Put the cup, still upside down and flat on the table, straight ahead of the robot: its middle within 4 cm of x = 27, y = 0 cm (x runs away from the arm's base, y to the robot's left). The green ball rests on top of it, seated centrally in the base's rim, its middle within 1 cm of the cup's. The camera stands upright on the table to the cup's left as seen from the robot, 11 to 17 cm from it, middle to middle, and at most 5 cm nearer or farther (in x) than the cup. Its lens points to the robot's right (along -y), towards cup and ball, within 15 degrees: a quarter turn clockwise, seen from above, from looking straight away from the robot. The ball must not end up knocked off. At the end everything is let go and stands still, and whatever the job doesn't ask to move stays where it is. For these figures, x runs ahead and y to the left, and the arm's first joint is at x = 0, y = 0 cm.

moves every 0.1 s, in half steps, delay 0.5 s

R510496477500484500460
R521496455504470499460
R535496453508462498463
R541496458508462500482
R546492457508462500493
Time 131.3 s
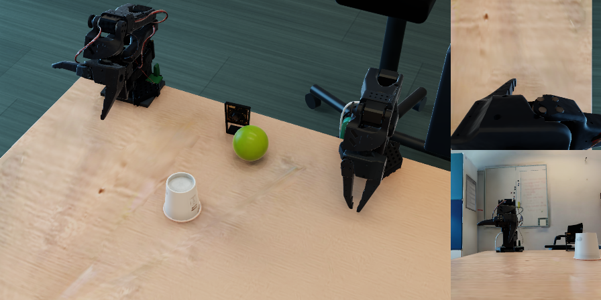C543 R441724514483588455593499462116

R550490455508462500500
R550490454506466500500
R552490453506468500500
R542492464507476502500
R542490464507478502500
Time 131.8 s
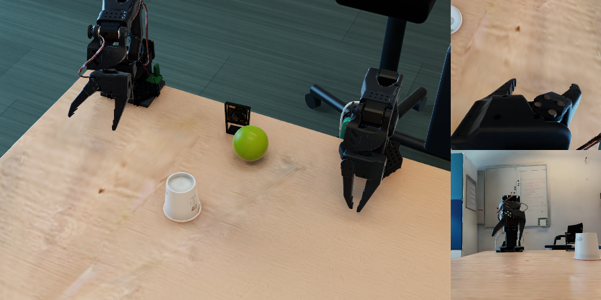C543 R449722503496588453599498489069

R549488458507478502500
R552488455507478502500
R531496475507486502500
R534494479507486502500
R544490472507482502500
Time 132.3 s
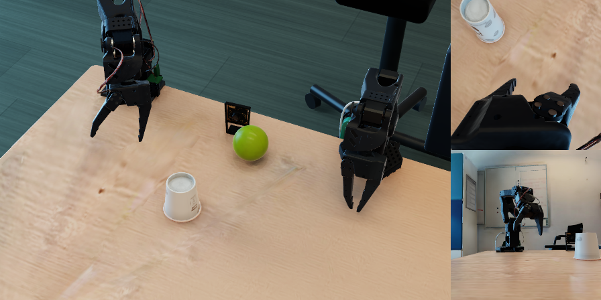C543 R461718491508590456599498515069

R548488469505482503500
R534494479507488502500
R528502482505490503500
R527508485505490503500
R522508488507492502500
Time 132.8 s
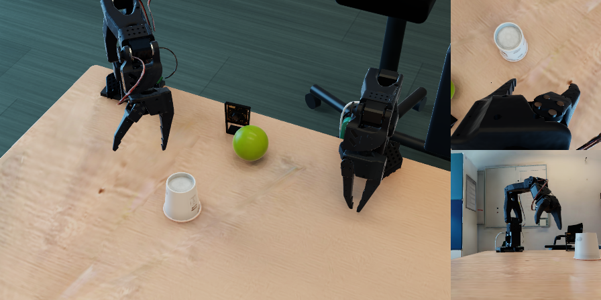C543 R472715481514591461595499530069

R518506491505494503500
R512506493505494503500
R511506495505494503500
R511504493
R513506494
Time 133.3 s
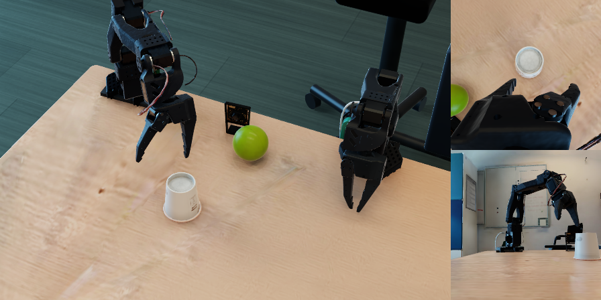C543 R481713475516592464592499539069

R511506495503496503500
R506506498505496503500
hold
hold
hold
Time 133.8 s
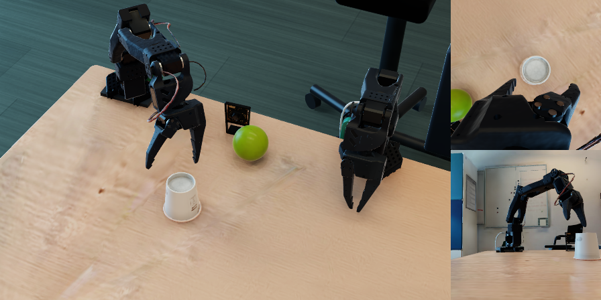C543 R485714473517593466591499542069

hold
hold
hold
hold
hold
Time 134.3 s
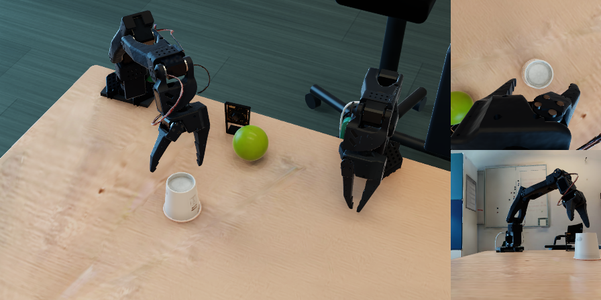C543 R486714472516593467590499543069

R503510495
R504520493
R506522490
R504518493
R505516495
R505514495
R503516495
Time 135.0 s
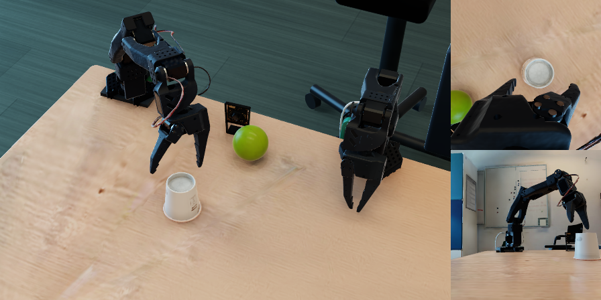C543 R486716472516594469590499544069

R503516495
R503510495
R501506498
hold
hold
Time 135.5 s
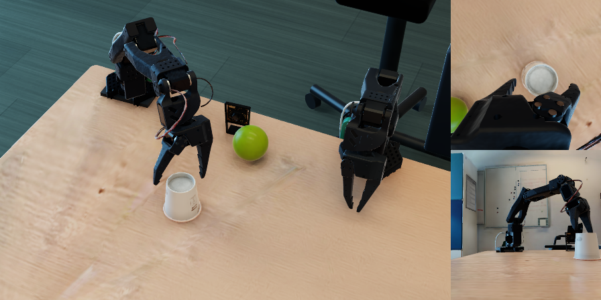C543 R487720470516594469590499544069

hold
R497498495498502499495
R490500494498504499495
R486500493500506500492
R484502496500506500492
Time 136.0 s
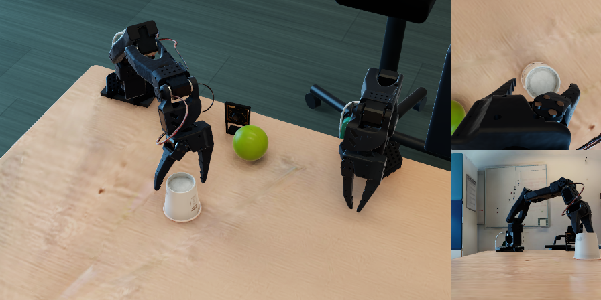C543 R487722470516594470590499544069

R489500497500504500492
R489500497502504501492
R491500498502504501492
R493498496500504500492
R491502498500502500492
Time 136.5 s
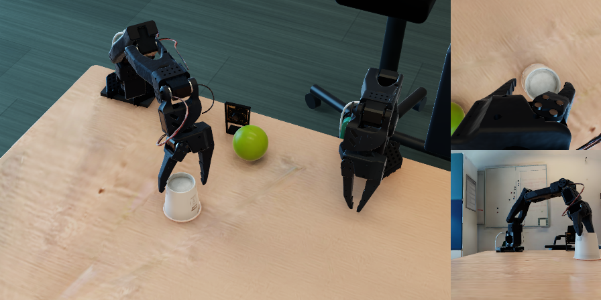C543 R487722469516593468590499544061

R491500498500502500492
R494502500502502501492
R496502501502502499495
R498500499500500500495
R498500499500500500506
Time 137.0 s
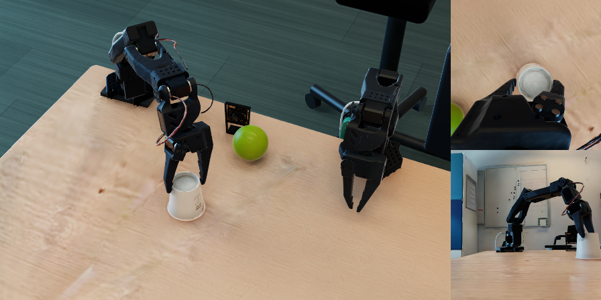C543 R487722469516593468590499543048

R485478504500506500500
R471458508500508500500
R449464512498516501500
R436484515500522500500
R434492516500524500500
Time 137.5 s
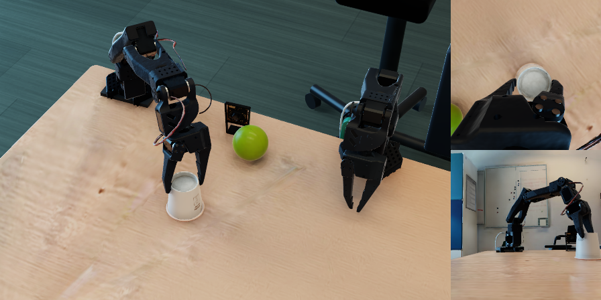C543 R486722469516593468591499542047

R436494515498524499500
R432498518498526499500
R440498516498524501500
R440496514498524501500
R434498516498528501500
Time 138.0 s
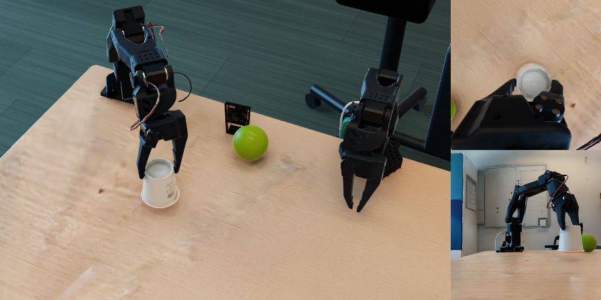C543 R475717471511594468595500531047

R448498514498524501500
R450498513500524500500
R438500515500528500500
R451500511498522501500
R456500512498520501500
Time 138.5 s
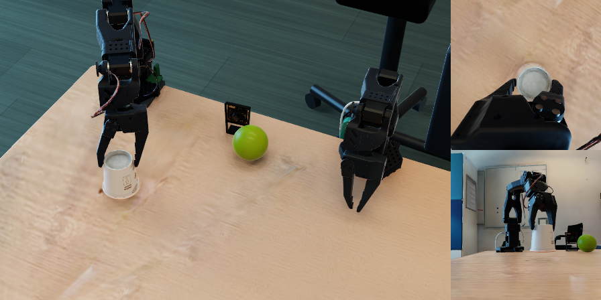C543 R458717475503594466600500509047

R452502513498522501500
R454502512500524500500
R477500506500512500500
R484508502498508501500
R482516503498508501500
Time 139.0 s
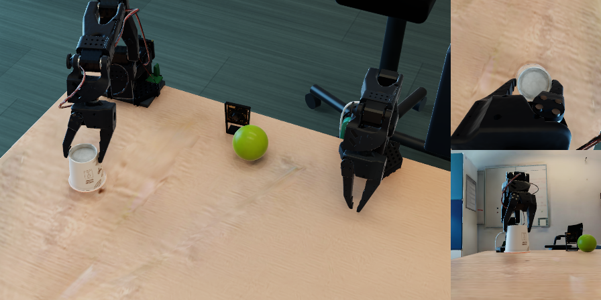C543 R444717479496594466599500487047

R483520507502508499500
R487514506502506499500
R490514503502506499500
R490512503
R491512505500504500500
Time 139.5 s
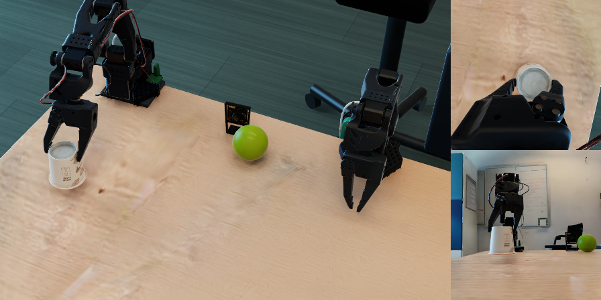C543 R436718480491593465597500474047

R490512503500506500500
R492512502
R496508501
R501504502
R501504502
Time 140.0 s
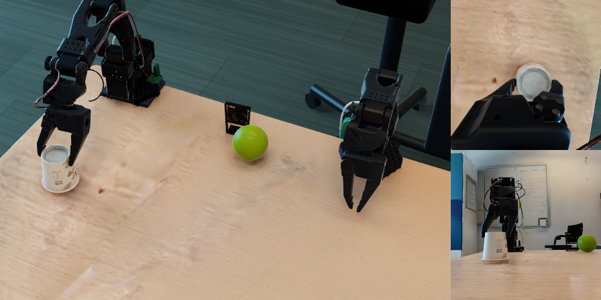C543 R432721481489593466595500469047

R501504502
R501504502
R501504502
R501504502
hold
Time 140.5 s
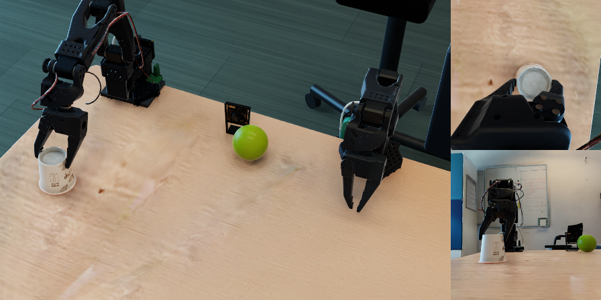C543 R431722481488593465594500467047

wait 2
R501502502500500500521
R501502502502500499521
R499498498500500500515
R499494496
R499494496
R499494496
R499494498
R509496495498496501500
R517498493500492500500
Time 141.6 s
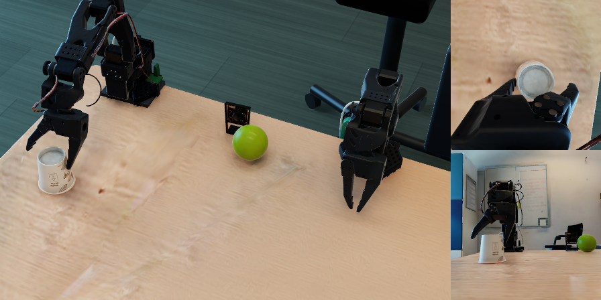C543 R431723482488594468594500467067

R521472503500488500500
R523444510501484502500
R530446511502472506500
R539466514504462507500
R542480516504458507500
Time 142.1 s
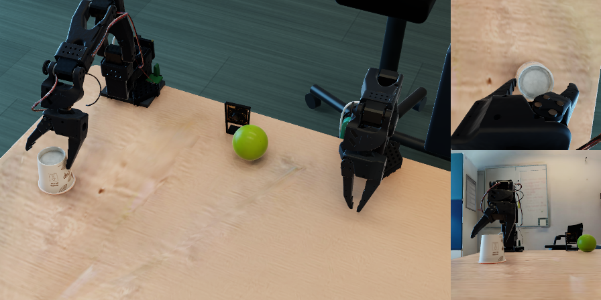C543 R431723482488594467594500467067

R540488516506460507500
R540496518508458506500
R540498516508458506500
R540500516508458506500
R540502516505458505500
